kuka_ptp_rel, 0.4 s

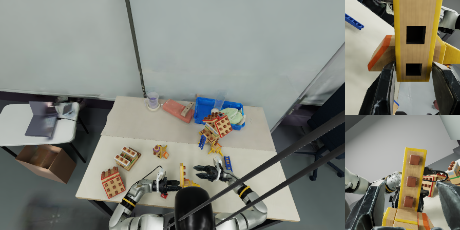R joints -30 -64 41 -1 94 7 69, 244 -57 208, 1 96 26, 86 13 -49, 49. L joints -9 51 -16 -20 -72 34 -53, 195 23 147, 6 -100 4, -80 -2 59, 31. Camera -103 78 1016, 66 -1 -75, 2 -100 3

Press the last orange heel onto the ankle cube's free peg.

R: PTP_REL {A1 -0.16, A2 0.00, A3 0.20, A4 0.05, A5 0.04, A6 -0.11, A7 -0.04}
R: GRIP(49.5)
L: PTP_REL {A1 0.13, A2 -0.79, A3 -0.27, A4 -5.00, A5 3.05, A6 -0.76, A7 6.56}
L: GRIP(0.0)
